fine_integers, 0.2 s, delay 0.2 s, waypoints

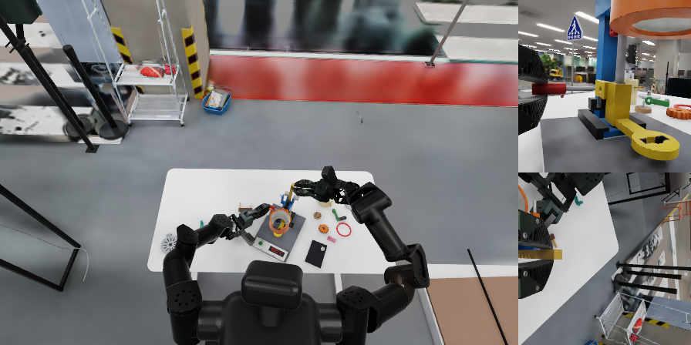R 538 -119 341, 40 77 -50, 89 -46 0, 12. L 582 -23 70, 58 -81 -12, -13 5 -99, 15. Camera -109 45 1399, 56 -1 -83, 2 -100 2
53768,-11903,34122,-20006,-12211,-11578,1246,58243,-2297,6960,-7152,19870,-18116,1478

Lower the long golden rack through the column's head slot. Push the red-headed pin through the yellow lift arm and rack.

53768,-11903,32722,-20078,-12281,-11494,0,58238,-2341,6946,-7148,19914,-18071,0
